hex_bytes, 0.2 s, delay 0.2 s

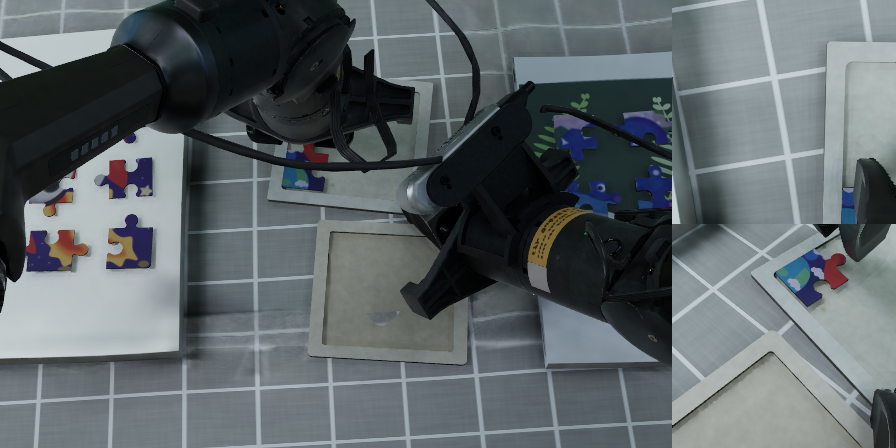R 49 695 343, -55 64 54, 71 1 71, 0. L -28 676 405, 4 95 30, 99 -1 -10, 17. Camera 711, -1 90 43, 100 2 0

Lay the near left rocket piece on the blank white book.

800800800800800800FFF7E37F883A8187DB7F7DA9
